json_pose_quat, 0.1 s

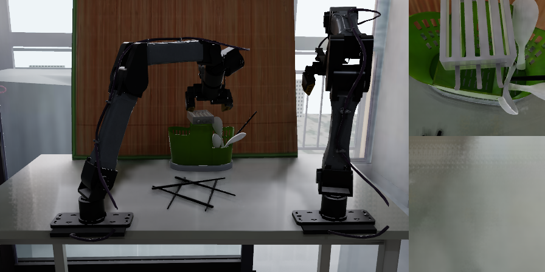R 272 -354 296, 44 2 -90, 0 -100 -2, 93. L 341 7 235, 67 10 -73, 14 -99 -1, 92. Camera -950 37 483, 97 -1 -26, -2 -100 0
{"right": {"position": [0.272, -0.354, 0.296], "rotation": [0.012, -0.974, 0.002, -0.228], "gripper": 0.093}, "left": {"position": [0.341, 0.007, 0.235], "rotation": [0.032, -0.929, -0.062, -0.364], "gripper": 0.092}}

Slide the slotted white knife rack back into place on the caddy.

{"left": {"position": [0.369, 0.009, 0.230], "rotation": [0.040, -0.912, -0.083, -0.399], "gripper": 0.093}}
